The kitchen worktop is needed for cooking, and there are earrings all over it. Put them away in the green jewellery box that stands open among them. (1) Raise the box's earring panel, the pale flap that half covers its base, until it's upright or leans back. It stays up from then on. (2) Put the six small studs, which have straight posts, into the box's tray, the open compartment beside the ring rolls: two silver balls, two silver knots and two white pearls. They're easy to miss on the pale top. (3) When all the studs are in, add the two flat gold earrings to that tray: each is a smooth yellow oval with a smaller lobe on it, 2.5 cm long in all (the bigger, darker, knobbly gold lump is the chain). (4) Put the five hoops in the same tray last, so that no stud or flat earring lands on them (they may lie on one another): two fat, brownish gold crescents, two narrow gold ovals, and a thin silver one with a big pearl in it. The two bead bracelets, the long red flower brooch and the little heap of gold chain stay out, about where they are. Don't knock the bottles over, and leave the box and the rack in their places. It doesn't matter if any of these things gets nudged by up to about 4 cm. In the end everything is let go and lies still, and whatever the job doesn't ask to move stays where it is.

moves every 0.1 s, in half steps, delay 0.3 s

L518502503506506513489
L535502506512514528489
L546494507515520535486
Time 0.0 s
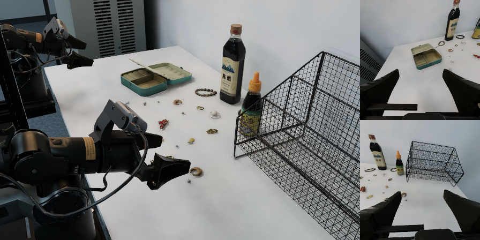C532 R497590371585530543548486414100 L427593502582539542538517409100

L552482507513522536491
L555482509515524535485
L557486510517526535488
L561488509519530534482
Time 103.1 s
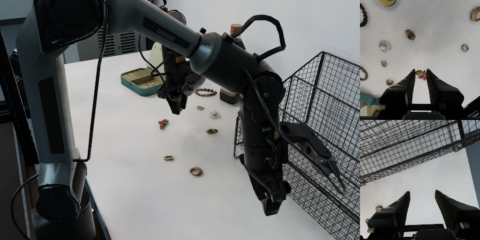C532 R537607359519598503514500401059 L497612448506600498446501416024

L470494580499510498500
L470494580499510498500
L469496578499508498500
L467496579499506498500
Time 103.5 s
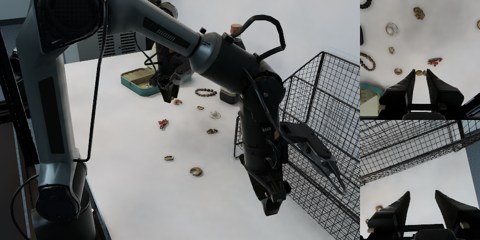C532 R537607359519598503514500401059 L491610462504600499441501419024

L467498577499506498500
L467498579
L467500579499504498500
L467500579
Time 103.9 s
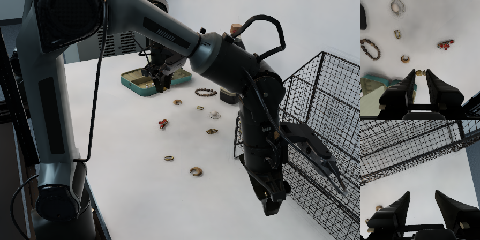C532 R537607359519598503514500401059 L485610475503600500438501422024

L465502579499504498500
L465502579
L465502577499502498500
L466510575499502498500
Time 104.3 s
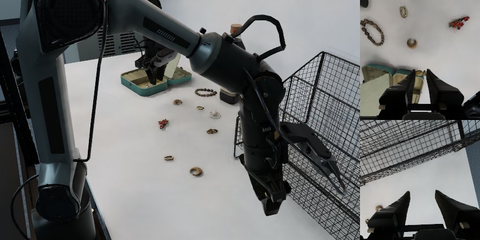C532 R537607359519598503514500401059 L479610489502600500436501423024

L466520575499502498500
L467524572500502500500
L476542553499506498500
L485558534499508498500
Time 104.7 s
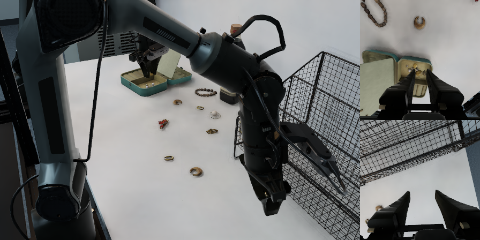C532 R537607359519598503514500401059 L473611502501600500435501424024

L492562515499506498500
L495556506
L499534502498500499514
L498520501498498499510
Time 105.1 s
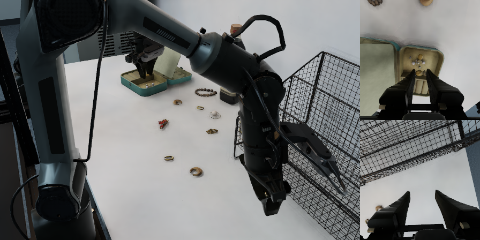C532 R537607359519598503514500401059 L470618509501600500432501427024

L498510501
L496508501
L496508499
L496508499
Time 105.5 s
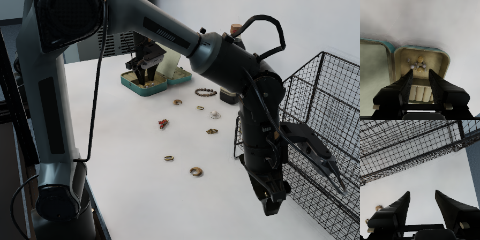C532 R537607359519598503514500401059 L470621509502600500432501427034

L501468496499488496500
L508428491500480492500
L528424475498478488500
L544436460498480488500
L557466445498482488500
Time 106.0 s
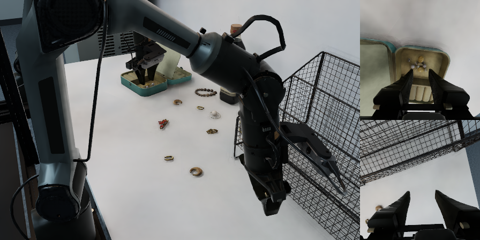C532 R537607359519598503514500401059 L471618509503600501435503424034

L561482440497482489500
L562492442497484489500
L564500443497484489506
L566504443495482489506
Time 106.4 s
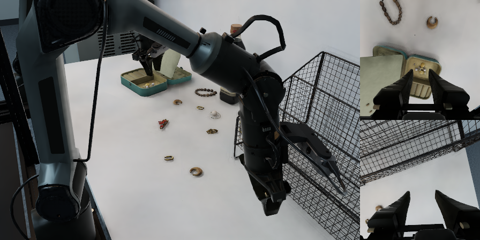C532 R537607359519598503514500401059 L480609501511599501443507418034

L567504444494482487500
L571504445493480485506
L573504445493480485506
L573506443493480485500
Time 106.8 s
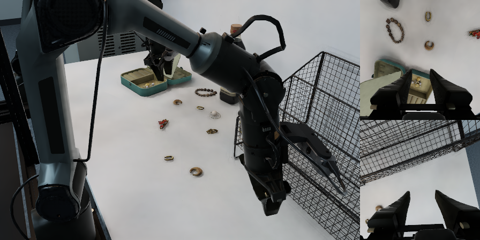C532 R537607359519598503514500401059 L490610491514599500450507414039

L571508443492480486506
L573508443492478486506
L571508445491478484500
L573508445489478484500
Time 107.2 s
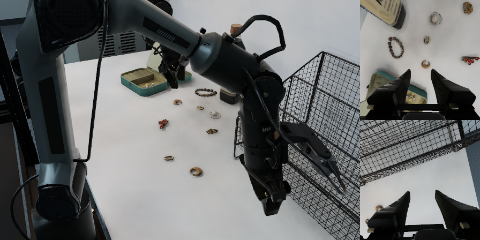C532 R537607359519598503514500401059 L501612481521598498459507409048

L571508445487478485500
L567508451488478487500
L550504464491484490500
L543504470493486492500
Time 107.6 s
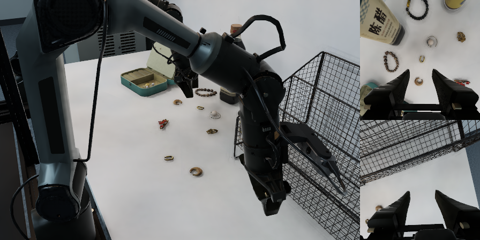C532 R537607359519598503514500401059 L512614472527596497470505405050

L538502474493488492500
L534502475493488492500
L529502479494490493500
L526500482496492495500
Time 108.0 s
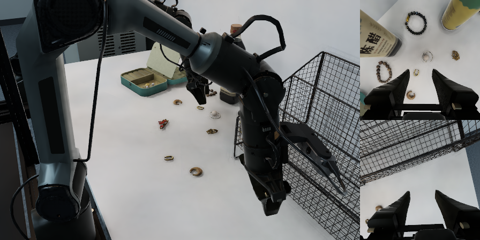C532 R537607359519598503514500401059 L519616466531595495479502402050

L523500485496494495500
L517500487496494495500
L516500489497494497500
L517500489497494497500
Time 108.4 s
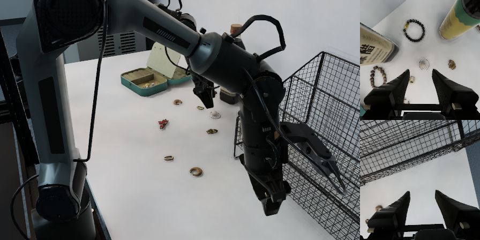C532 R537607359519598503514500401059 L523616463533594494483500401050

L516500491497496497500
L508500493
L503498497
hold
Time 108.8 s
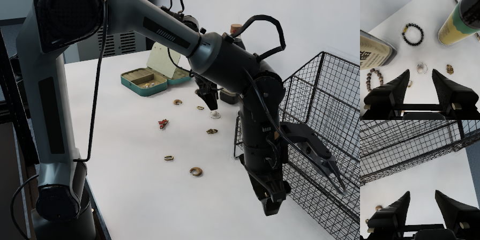C532 R537607359519598503514500401059 L525617461535594494485499401050

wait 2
L502498499
L502498499
hold
L504516499
L504532499
L504528499
L504534499
L502534499
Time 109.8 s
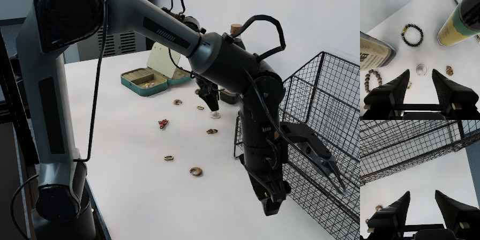C532 R537607359519598503514500401059 L526618461535594494486499401050

L502536499
L502528499
L502524499
L502522499
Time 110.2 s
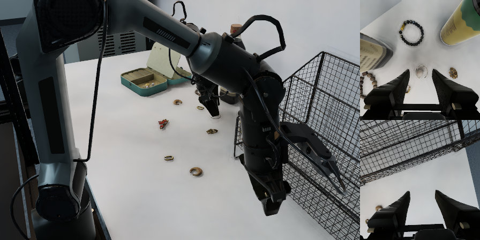C532 R537607359519598503514500401059 L526623461535594494486499401050

L500522500
L500520500
L499518498499500498495
L499516498499500498495
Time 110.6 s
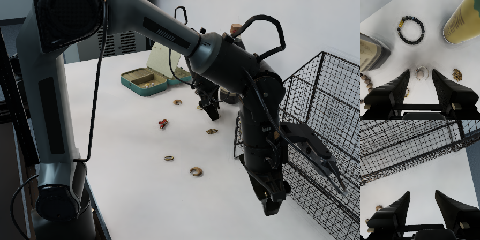C532 R537607359519598503514500401059 L526625461535594494486499401050

L498514499500500500492
L496512501501500502492
L494510502501498502492
L495508504501498502492
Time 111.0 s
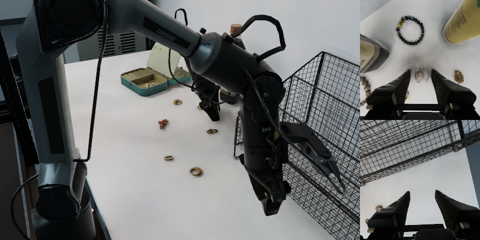C532 R537607359519598503514500401059 L527626461536593494486499401044

L495508504501498502492
L495508504501500502492
L495508504501500502492
L495508504501500502495
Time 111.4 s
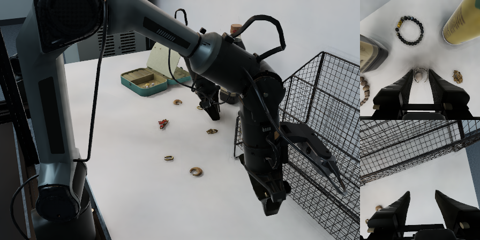C532 R537607359519598503514500401059 L527626460536593494486499401033

L495508504501500502495
L495508504501500502506
L495510504
L495508504
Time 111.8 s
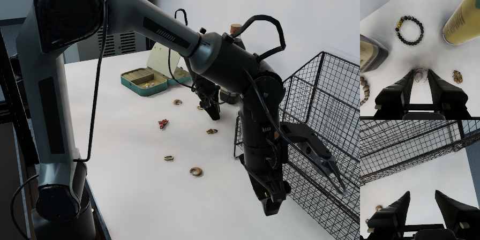C532 R537607359519598503514500401059 L527626460536593494487499401031

L495508504
L495508504
L495508504
L495508504
L497508503
L496508501
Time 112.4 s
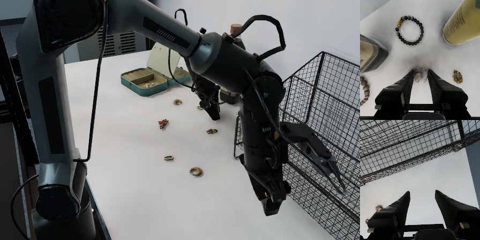C532 R537607359519598503514500401059 L527626460536593494487499401031

L496506501
L496506501
L497506503
L496506501
L495468504
L491428505
L474416518501498502500
L467408529499496496500
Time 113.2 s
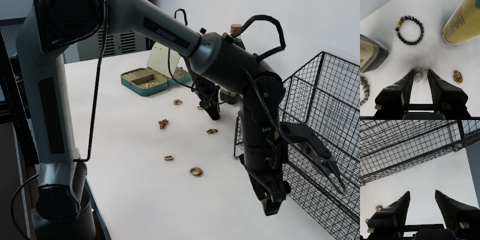C532 R537607359519598503514500401059 L526626460536593494487499401031

L459426546500492492500
L448452555500490494500
L446466556500490494500
L448472555498484494500
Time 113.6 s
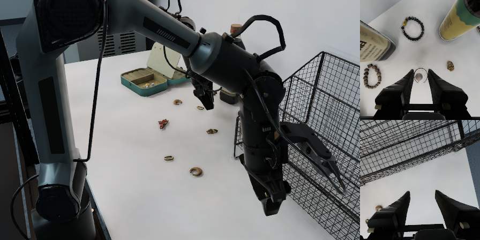C532 R537607359519598503514500401059 L520617463533594494488498401031

L448472555496480495500
L450472555495478497500
L448474555493472498500
L447476553494468500500
